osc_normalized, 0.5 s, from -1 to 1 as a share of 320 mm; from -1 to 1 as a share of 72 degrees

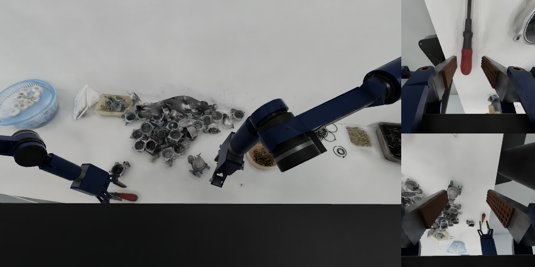R 240 -47 201, 6 20 -98, -97 25 -1, 63. L 211 307 35, -5 -37 -93, 99 -14 0, 43. Base. Head 0 58. Camera 24 3 778, 52 0 -85, 0 -100 0

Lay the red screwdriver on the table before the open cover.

[0.000, 0.000, 0.000, 0.000, 0.000, 0.000, -0.69, 0.000, 0.001, 0.088, 0.000, 0.001, 0.003, -0.17, 0.000, 0.000, 0.000, 0.000, 0.000]
